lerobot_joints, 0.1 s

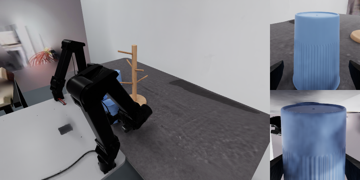R joints 9 78 21 -19 -81 103, 148 -119 88, -9 98 -16, -100 -9 1, 75. L joints 17 124 33 78 67 11, 386 249 48, 60 -79 -7, -80 -61 0, 87. Camera -140 -642 554, 56 65 -52, 76 -65 0
{"right_j1.pos": 8.8, "right_j2.pos": 77.6, "right_j3.pos": 20.8, "right_j4.pos": -19.3, "right_j5.pos": -80.7, "right_j6.pos": 103.0, "right_grip.pos": 86, "left_j1.pos": 16.9, "left_j2.pos": 123.8, "left_j3.pos": 33.5, "left_j4.pos": 78.4, "left_j5.pos": 67.3, "left_j6.pos": 11.2, "left_grip.pos": 100}

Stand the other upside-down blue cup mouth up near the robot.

{"right_j1.pos": 8.7, "right_j2.pos": 80.0, "right_j3.pos": 19.5, "right_j4.pos": -15.3, "right_j5.pos": -81.6, "right_j6.pos": 102.7, "right_grip.pos": 74, "left_j1.pos": 12.2, "left_j2.pos": 127.3, "left_j3.pos": 35.8, "left_j4.pos": 81.3, "left_j5.pos": 62.5, "left_j6.pos": 8.5, "left_grip.pos": 100}
